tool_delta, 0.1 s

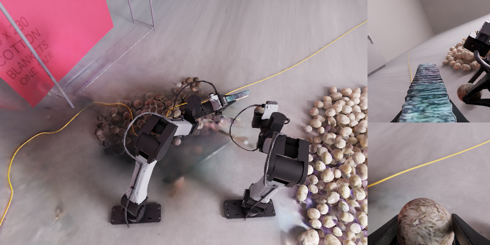R 345 813 589, 4 32 95, 100 4 -6, 44. L 193 714 586, 94 -14 32, 35 39 -85, 23. Camera 929, -2 84 55, 100 2 0

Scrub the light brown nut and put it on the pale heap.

R573475456538513494456 L500500500500500500477
